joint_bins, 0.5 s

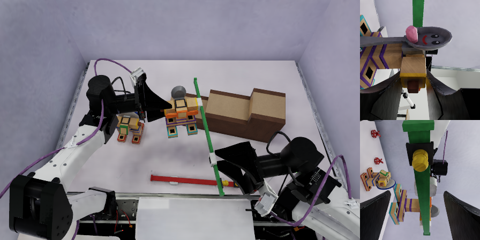R joints 44 29 27 2 -57 -88, 83 -57 292, -18 98 0, 3 1 100, 79. L joints -13 70 46 21 69 -87, 241 82 309, 17 -99 -2, 0 -2 100, 31. Camera -110 32 836, 51 2 -86, 1 -100 -2

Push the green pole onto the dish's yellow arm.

138 132 129 130 138 126 248 128 128 128 128 128 128 0
